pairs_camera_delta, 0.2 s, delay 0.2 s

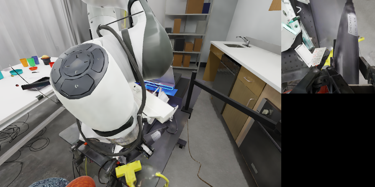R -6 164 422, 19 56 81, 72 48 -50, 47. Camera 588, 0 -86 -51

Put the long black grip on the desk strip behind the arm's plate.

position x=-126 y=-12 z=-45 rotation rx=+1.8 ry=-8.6 rz=-3.7 grip=-40
